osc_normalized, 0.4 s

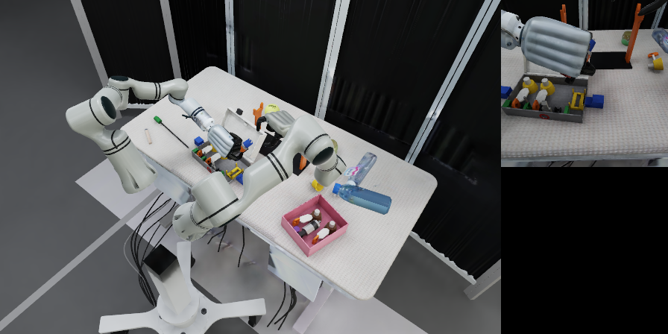R 383 -59 247, -44 52 -73, 39 85 36, 49, tips -19 91 117, -33 132 136, -29 87 77, -41 86 60, -60 81 54. L 372 32 133, 53 -25 -81, -57 -82 -12, 29, tips 17 94 112, 42 118 138, 36 84 80, 49 85 63, 64 81 53. Camera -328 -574 1150, 50 40 -77, 63 -78 0

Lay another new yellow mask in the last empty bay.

[0.115, -0.174, 0.095, -0.091, 0.055, -0.423, -0.08, 0.000, 0.000, 0.000, 0.000, 0.000, 0.000, 0.000, 0.000, 0.000, 0.000, 0.000, 0.000, 0.000, 0.000, 0.000, 0.137, 0.169, -0.087, 0.118, 0.251, 0.043, 1.00, 0.000, 0.000, 0.000, 0.000, 0.000, 0.000, 0.000, 0.000, 0.000, 0.000, 0.000, 0.000, 0.000, 0.000, 0.000]
